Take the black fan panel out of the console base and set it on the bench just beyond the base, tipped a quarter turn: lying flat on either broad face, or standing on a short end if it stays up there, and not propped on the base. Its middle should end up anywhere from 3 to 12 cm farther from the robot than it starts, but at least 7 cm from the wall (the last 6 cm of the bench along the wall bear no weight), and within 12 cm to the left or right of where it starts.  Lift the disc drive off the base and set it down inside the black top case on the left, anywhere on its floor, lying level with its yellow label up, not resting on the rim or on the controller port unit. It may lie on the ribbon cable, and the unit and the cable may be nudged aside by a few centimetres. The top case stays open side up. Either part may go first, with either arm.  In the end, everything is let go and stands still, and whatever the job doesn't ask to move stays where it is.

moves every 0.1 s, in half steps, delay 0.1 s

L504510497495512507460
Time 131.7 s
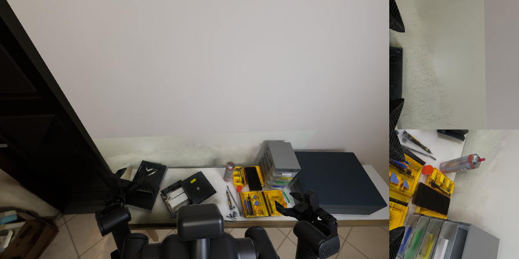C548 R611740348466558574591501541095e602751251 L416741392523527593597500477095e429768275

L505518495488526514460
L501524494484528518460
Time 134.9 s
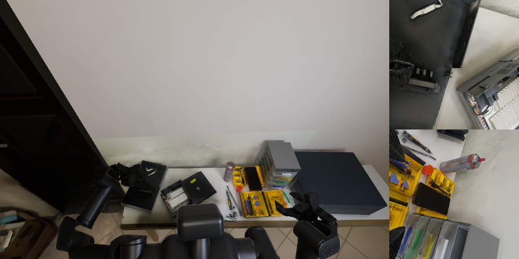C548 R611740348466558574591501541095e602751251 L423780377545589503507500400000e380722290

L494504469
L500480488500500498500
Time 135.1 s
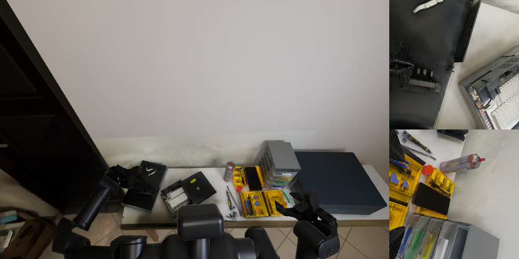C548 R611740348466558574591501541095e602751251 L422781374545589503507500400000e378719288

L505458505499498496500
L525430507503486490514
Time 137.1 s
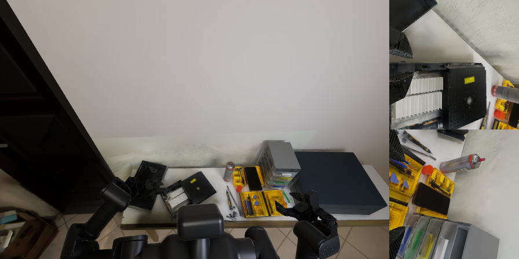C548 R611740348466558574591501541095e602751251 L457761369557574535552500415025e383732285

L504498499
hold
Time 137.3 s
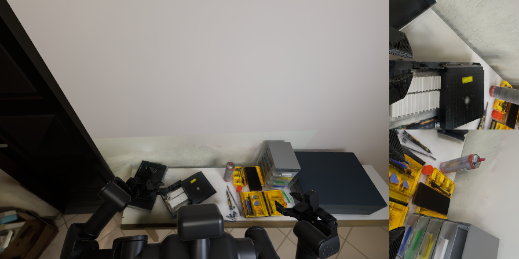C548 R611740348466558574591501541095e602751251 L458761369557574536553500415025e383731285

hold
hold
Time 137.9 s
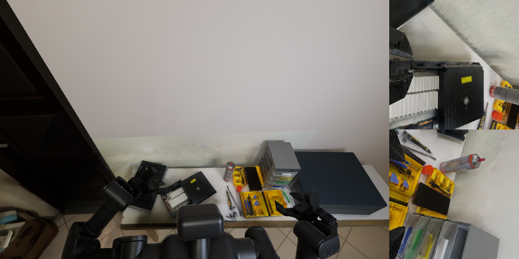C548 R611740348466558574591501541095e602751251 L461762370557574536553500415025e384733288

L544524530
L535524522e510502527
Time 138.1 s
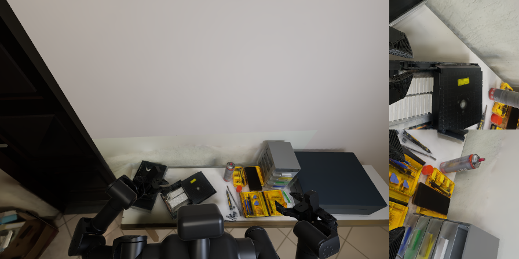C548 R611740348466558574591501541095e602751251 L465765373556574536554500416025e387735292

L522526515e500492512
L508528511
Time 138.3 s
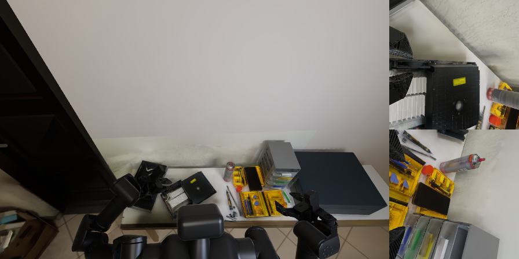C548 R611740348466558574591501541095e602751251 L469767375557574536554500416025e389736294

L505528507
L503530506
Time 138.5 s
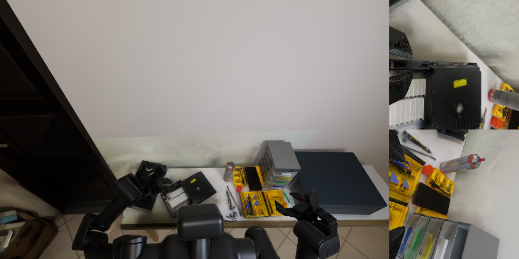C548 R611740348466558574591501541095e602751251 L470770376556574536554501416025e389736295

L502534502
L500522500498498500475e491490495
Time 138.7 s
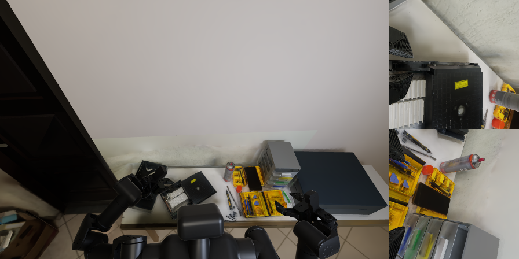C548 R611740348466558574591501541095e602751251 L470772377557574537554501416025e389736294

L498510498498500500475e492488499
L494502503500500500484
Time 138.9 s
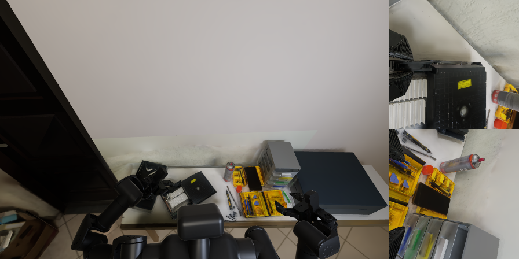C548 R611740348466558574591501541095e602751251 L471774376556574536554500416016e388736293

L498500502500500500486
L498500502500500500486
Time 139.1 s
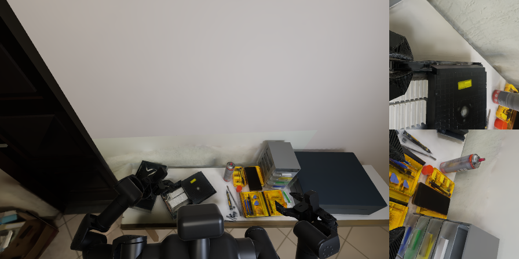C548 R611740348466558574591501541095e602751251 L470774376557574536554500416016e388735293

L498500502500498500486
L498480500
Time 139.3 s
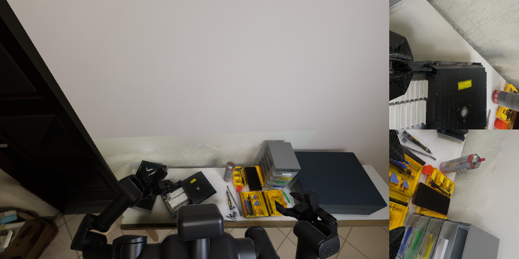C548 R611740348466558574591501541095e602751251 L470774376556574536554500416016e388736294

L500458500
L501444504
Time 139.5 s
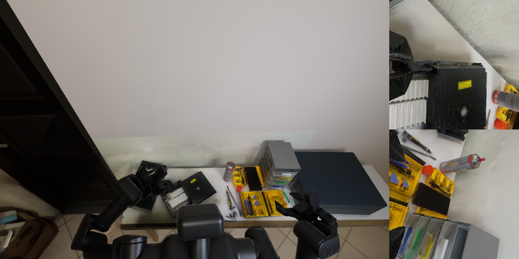C548 R611740348466558574591501541095e602751251 L470773376556575535554499416016e388735295

L501442506e495474527
L501462506e492476517
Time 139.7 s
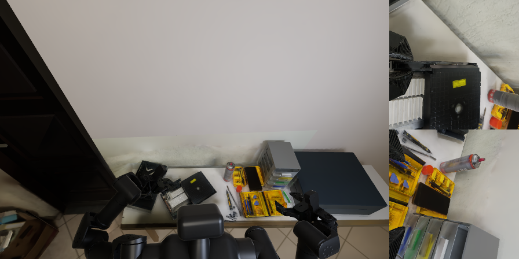C548 R611740348466558574591501541095e602751251 L470767376557575535554499416016e389734297

L493486509
hold
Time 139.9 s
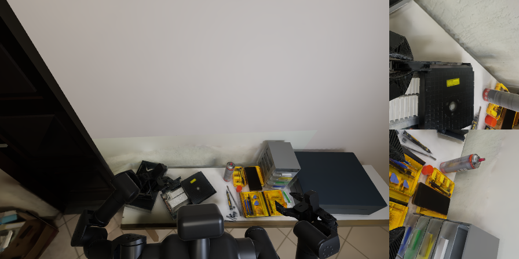C548 R611740348466558574591501541095e602751251 L470764376557574536554500416016e388732298

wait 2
L492498529494502497490
L486496558487504494490
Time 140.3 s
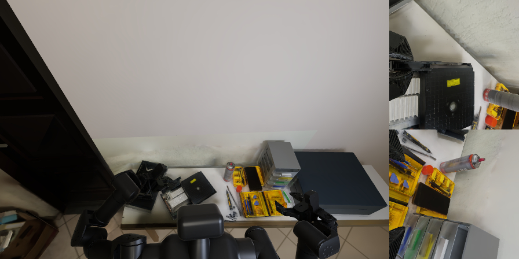C548 R611740348466558574591501541095e602751251 L470764377557574535554498416016e388731299

L486496546493500495490
L502498542491500495490
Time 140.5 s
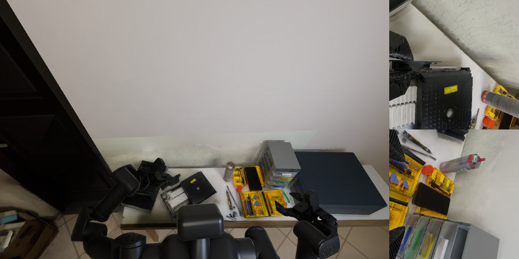C548 R611740348466558574591501541095e602751251 L469764383559574531553494415016e388729303

L513502549485502492490e519478552
L530504559485502490490e532482562
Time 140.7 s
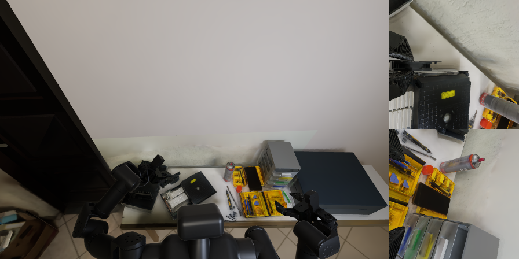C548 R611740348466558574591501541095e602751251 L469764387561574528552489416016e389727306

L544506557484500488490
L548512546485500490490
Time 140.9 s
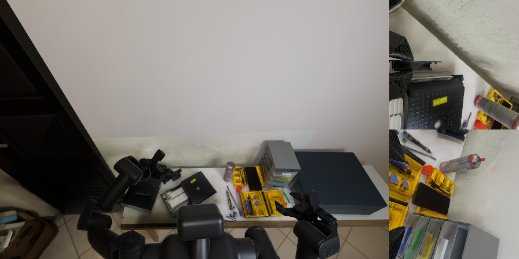C548 R611740348466558574591501541095e602751251 L472765392564573523552482416016e393726313

L543518539487500492490
L530526526491500493490
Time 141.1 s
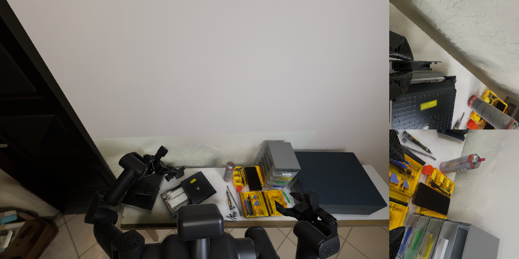C548 R611740348466558574591501541095e602751251 L477767397566572519551475418016e398727318

L518534516494502497490
L507542507
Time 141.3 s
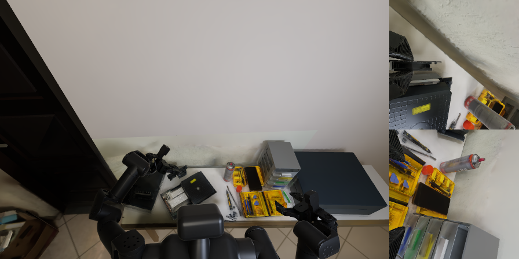C548 R611740348466558574591501541095e602751251 L479770399568571517550472418016e400727320

L506544501
L504528497500500498514
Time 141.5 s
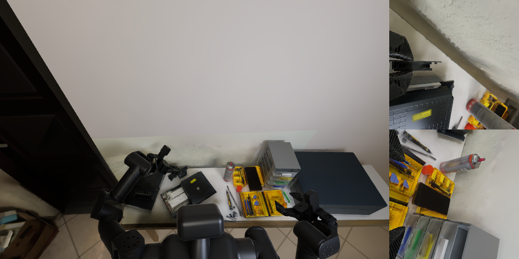C548 R611740348466558574591501541095e602751251 L480774400568572517550472418016e401728321

L503512496500500498508
L502500500500500500505
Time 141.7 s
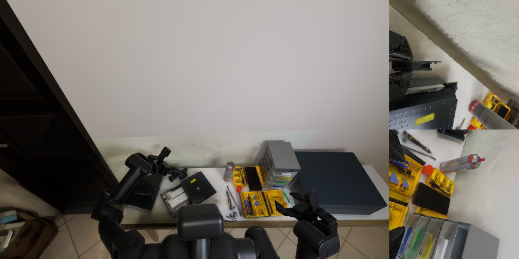C548 R611740348466558574591501541095e602751251 L480776400568571516550471418019e401729320

hold
hold
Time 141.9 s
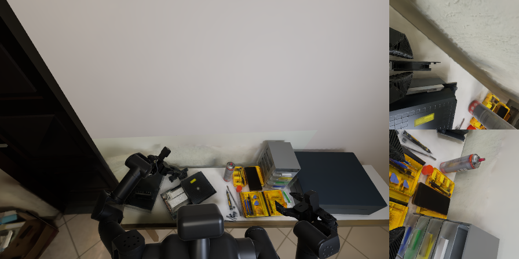C548 R611740348466558574591501541095e602751251 L480776400568571516550471418022e401729320

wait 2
L497504506
L490508517
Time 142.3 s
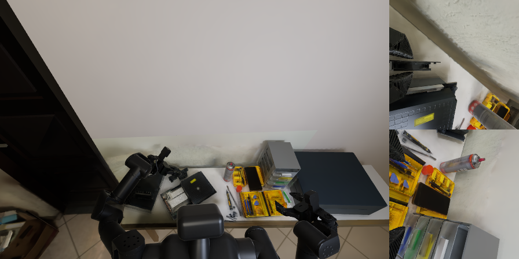C548 R611740348466558574591501541095e602751251 L480776400568571516550471418022e402729320

L486510520502500502507
L488510516506500503507
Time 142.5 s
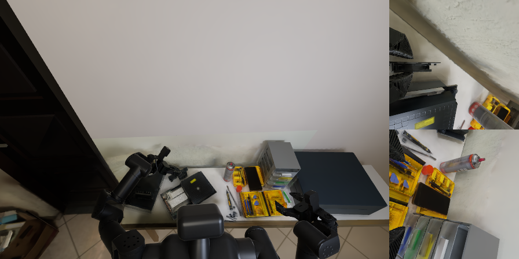C548 R611740348466558574591501541095e602751251 L479777402568571516550471418023e402729321

L489510511509500505508
L485514510509500505506
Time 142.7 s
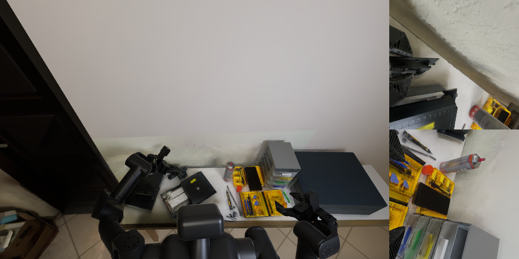C548 R611740348466558574591501541095e602751251 L478778404567572518550474417027e402729321

L492520501504500503518
L495528495500500502516
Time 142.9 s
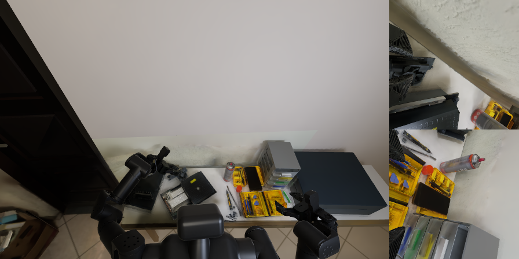C548 R611740348466558574591501541095e602751251 L477779405566572521551477417032e401729320

L499482496511500507512
L498434498522500513505
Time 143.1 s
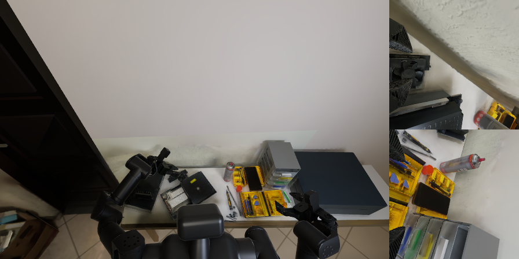C548 R611740348466558574591501541095e602751251 L476781404565573522551479417043e401729319

L500402500528502514500
L500402502528500516500
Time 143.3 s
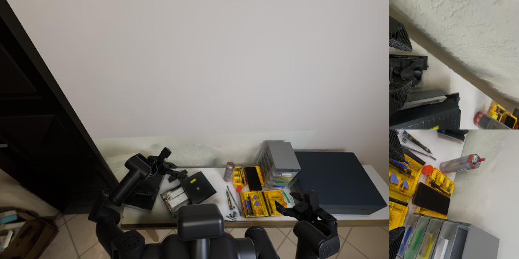C548 R611740348466558574591501541095e602751251 L476774404561574528552489415046e399728318

L502440502515500508500
L504478499
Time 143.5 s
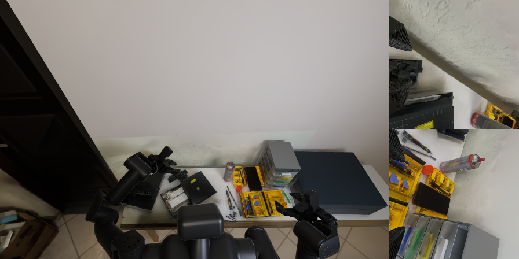C548 R611740348466558574591501541095e602751251 L476765405557575535553499415046e398726318

hold
hold
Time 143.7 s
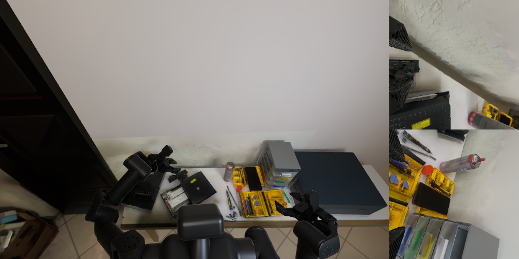C548 R611740348466558574591501541095e602751251 L477763405557574535552500415046e398726319

hold
L527510503502504498460
L555518507503510494460
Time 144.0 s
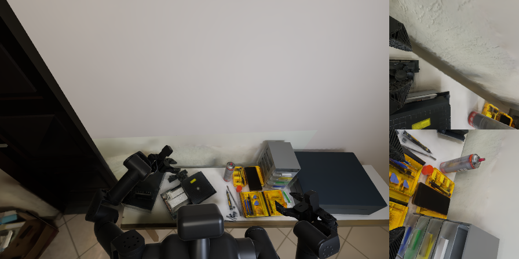C548 R611740348466558574591501541095e602751251 L477764405557574535552500415042e398726319

L559520504503510494463
L557522505503508494482
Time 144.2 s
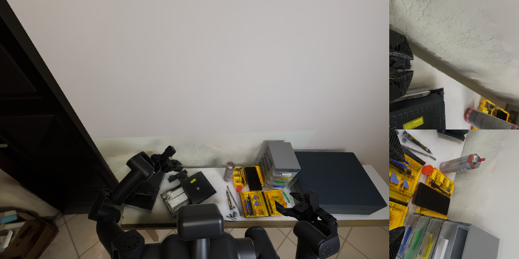C548 R611740348466558574591501541095e602751251 L483765405561572534549500413012e400727320

L564522508503510494500
L555522503501510494500
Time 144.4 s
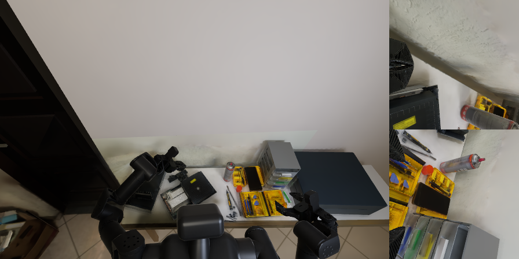C548 R611740348466558574591501541095e602751251 L489767406563570533546501411000e403729321

L554520497501506496500
L558524496501504496500
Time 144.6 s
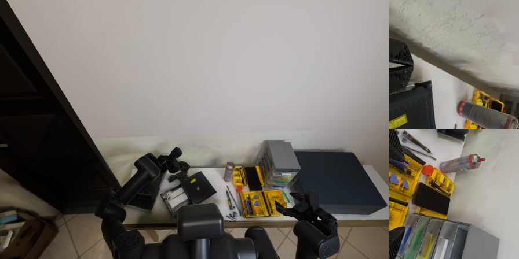C548 R611740348466558574591501541095e602751251 L495769407566568532543500410000e405731322

L559524486
L546520482
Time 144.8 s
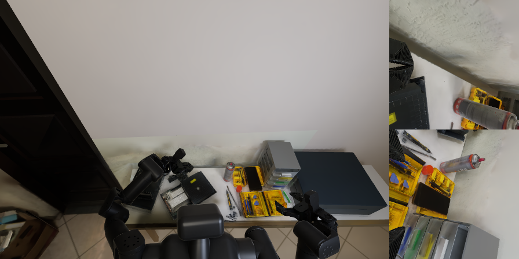C548 R611740348466558574591501541095e602751251 L501771406567567531542500409000e408733323

L540510479
L537504475
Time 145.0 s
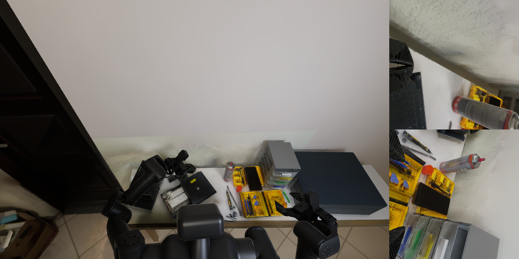C548 R611740348466558574591501541095e602751251 L505773404567567531542500409000e410735323

L533500475
L535500473
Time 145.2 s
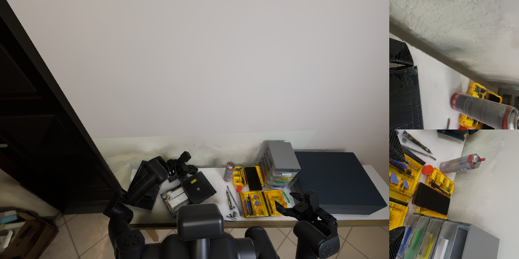C548 R611740348466558574591501541095e602751251 L508773403567567532543500410000e412736323

L533500473e522522497
L527500476e520520495
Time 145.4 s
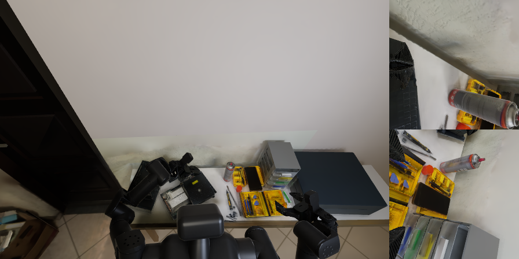C548 R611740348466558574591501541095e602751251 L511773401567567532543501410000e414737323

L524500481
L515500488
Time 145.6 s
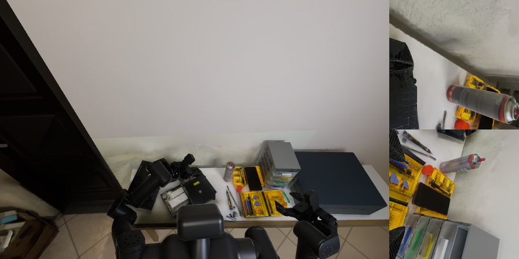C548 R611740348466558574591501541095e602751251 L513773399567567531542500409000e415739323

L513500490
L515500488
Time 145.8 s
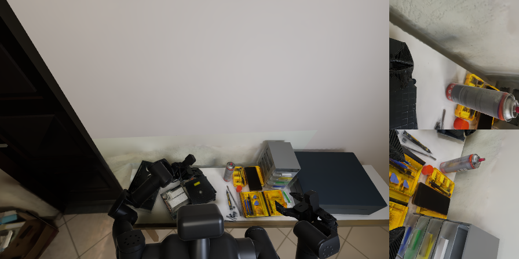C548 R611740348466558574591501541095e602751251 L514773398567567531542500409000e416740323

L516500486
L516500486
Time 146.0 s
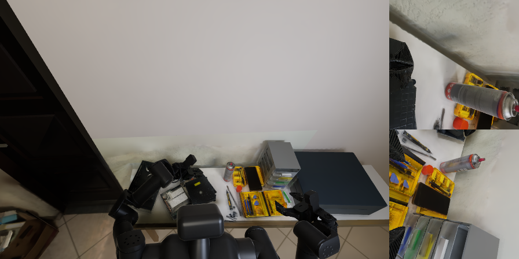C548 R611740348466558574591501541095e602751251 L515773397567567532542500409000e417740323

L516502486
L511502489
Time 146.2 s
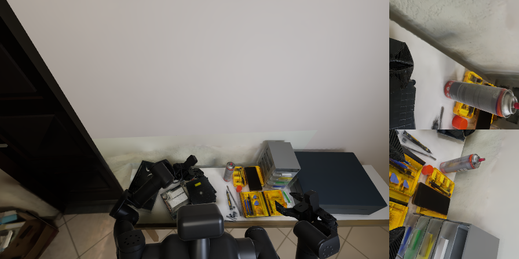C548 R611740348466558574591501541095e602751251 L516773396567567532542500409000e418741323

L505502493
L503502496
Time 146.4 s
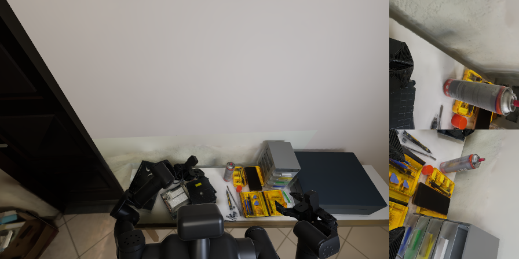C548 R611740348466558574591501541095e602751251 L517773396567567532542500409000e418741323

L503502496
L503502496
L501502496
L501502496
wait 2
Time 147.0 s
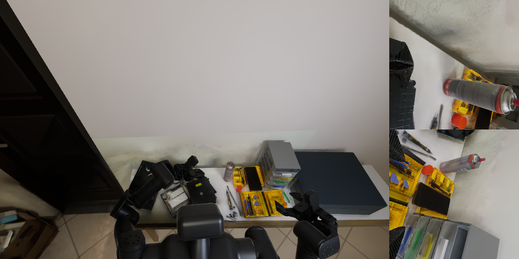C548 R611740348466558574591501541095e602751251 L517773396567567531542500409000e418741323

hold
hold
L515500488
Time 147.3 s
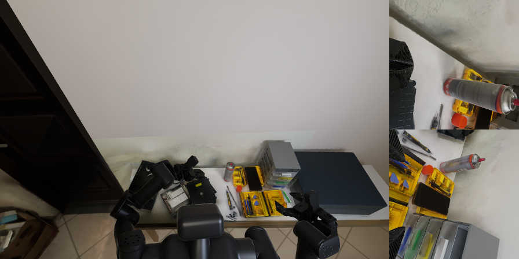C548 R611740348466558574591501541095e602751251 L517773395567567531542500409000e418741323

L529500476
L540498466502502498500
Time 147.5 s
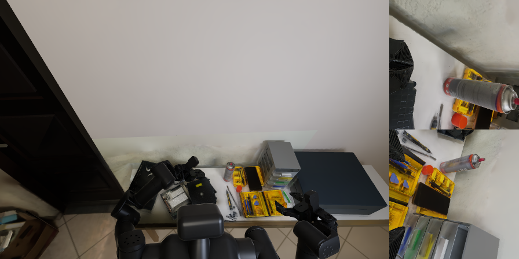C548 R611740348466558574591501541095e602751251 L519773394567567531542500409000e420742323

L538498469
L512470480492494489500
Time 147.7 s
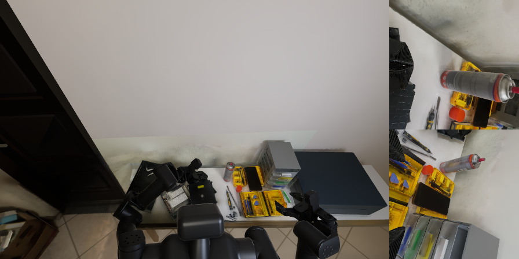C548 R611740348466558574591501541095e602751251 L523773391567567531542501409000e422744322

L487442490485484476500
L470440490486476472514
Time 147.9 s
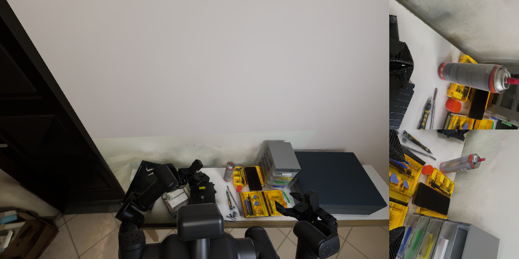C548 R611740348466558574591501541095e602751251 L524770387570565530544494410000e424747321

L470454470486476472508e499546444
L472466455484478470509e499550432
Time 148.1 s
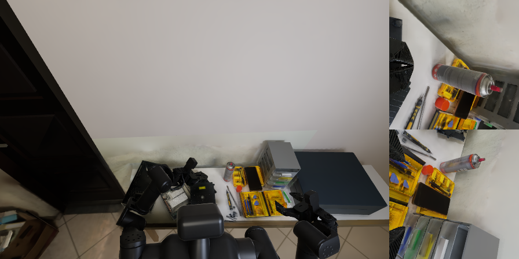C548 R611740348466558574591501541095e602751251 L522764385574559532550484415004e425751316

L464472456484476472500
L467474452484476472509
